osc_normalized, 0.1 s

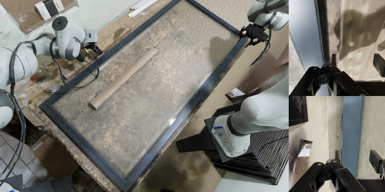R 471 -905 81, 0 0 -100, 85 53 0, 53. L 668 17 23, 25 -34 -91, 85 53 4, 65. Camera 3 1 868, 32 -20 -93, -29 -95 10

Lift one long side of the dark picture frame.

[0.000, 0.000, 0.000, 0.000, 0.000, 0.000, -0.21, -0.044, 0.048, 0.091, 0.010, 0.009, -0.004, -0.50]
